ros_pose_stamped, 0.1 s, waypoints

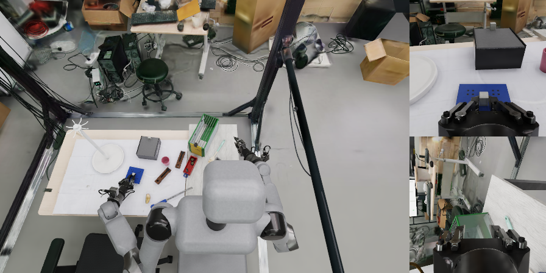R 507 -137 158, 82 36 -45, -41 -19 -89, 44. L 328 500 27, 84 -17 -52, -19 -98 1, 16. Camera -105 30 1365, 47 1 -88, 1 -100 -1
right_pose: {position: {x: 0.5075, y: -0.1369, z: 0.1580}, orientation: {x: -0.715, y: 0.464, z: -0.286, w: 0.439}}
right_gripper: {position: 0.0444}
left_pose: {position: {x: 0.3285, y: 0.4997, z: 0.0268}, orientation: {x: 0.867, y: -0.080, z: 0.490, w: 0.051}}
left_gripper: {position: 0.0159}

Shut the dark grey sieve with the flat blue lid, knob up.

right_pose: {position: {x: 0.5068, y: -0.1370, z: 0.1572}, orientation: {x: -0.716, y: 0.465, z: -0.284, w: 0.437}}
right_gripper: {position: 0.0446}
left_pose: {position: {x: 0.3301, y: 0.5003, z: 0.0751}, orientation: {x: 0.865, y: -0.089, z: 0.491, w: 0.050}}
left_gripper: {position: 0.0041}
